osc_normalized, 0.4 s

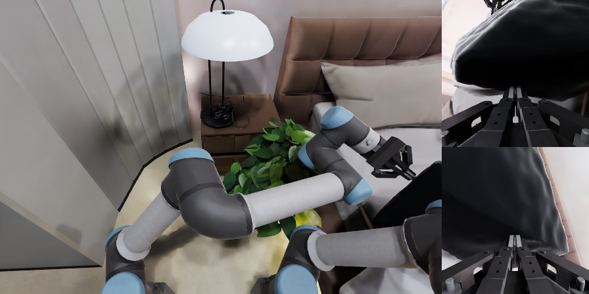R -5 -845 673, 96 -2 -26, 23 -40 89, 1. L 238 -597 672, -42 -79 -44, -33 58 -74, 1. Camera -105 -23 1187, 68 -3 -73, -4 -100 0

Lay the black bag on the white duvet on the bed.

[-0.111, -0.067, -0.019, -0.013, -0.008, -0.025, 0.99, -0.084, -0.097, -0.024, -0.014, -0.007, -0.041, 0.99]
